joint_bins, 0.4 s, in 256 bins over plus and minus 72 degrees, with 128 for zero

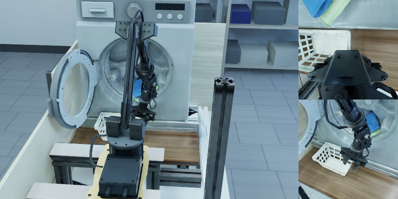R joints -8 23 36 28 35 -33, 269 -1 60, 0 25 -97, 0 -97 -25, 28. Camera -804 -132 741, 88 8 -48, 9 -100 0

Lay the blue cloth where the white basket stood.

127 123 128 125 133 131 137
